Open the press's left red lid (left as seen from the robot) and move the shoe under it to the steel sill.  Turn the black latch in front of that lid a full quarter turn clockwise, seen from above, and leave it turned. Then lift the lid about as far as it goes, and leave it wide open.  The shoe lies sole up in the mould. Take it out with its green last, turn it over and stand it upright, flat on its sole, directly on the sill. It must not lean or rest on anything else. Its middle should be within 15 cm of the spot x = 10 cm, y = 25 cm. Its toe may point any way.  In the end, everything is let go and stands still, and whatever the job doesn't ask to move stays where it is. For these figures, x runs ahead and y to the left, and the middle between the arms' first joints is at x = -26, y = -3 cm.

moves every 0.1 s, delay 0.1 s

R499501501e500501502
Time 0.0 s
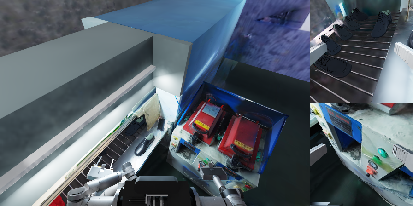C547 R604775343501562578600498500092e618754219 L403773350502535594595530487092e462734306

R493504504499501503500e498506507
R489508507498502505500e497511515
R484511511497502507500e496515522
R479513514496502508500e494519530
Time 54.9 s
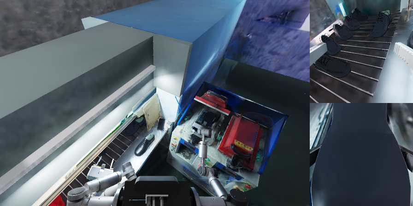C547 R629780435547561563580499440092e588749318 L403773350502535594595530487092e462734306

R506501508
R505501506
R504501505
R504501506
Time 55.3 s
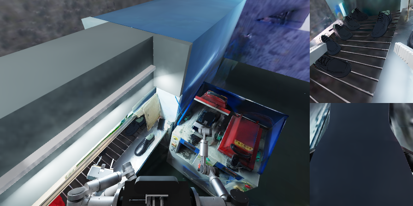C547 R631780438547561563580500441092e590747320 L403773350502535594595530487092e462734306

R505500506
R504500505
R503501504
R503501504
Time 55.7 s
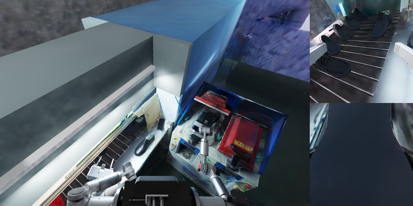C547 R632781440547561563580500441092e591746321 L403773350502535594595530487092e462734306

R503500503
R502500502
R502501502
R502501503
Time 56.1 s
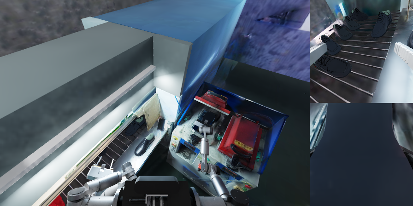C547 R633781441547561563580500441092e592745322 L403773350502535594595530487092e462734306

R502500503
R502500502
R502500502
R502500503
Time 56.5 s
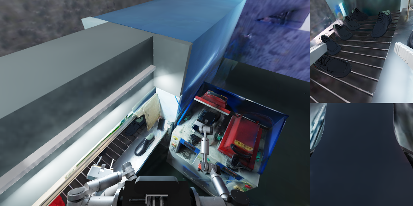C547 R634781442547561563580500441092e592744323 L403773350502535594595530487092e462734306

R502500503
R502501502
R502501502
R502500503
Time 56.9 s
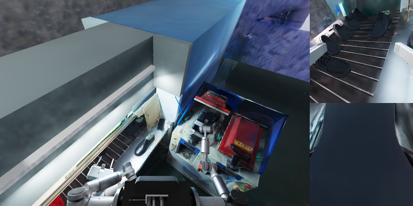C547 R635782443547561563580500441092e593743324 L403773350502535594595530487092e462734306

R502500502
hold
hold
hold
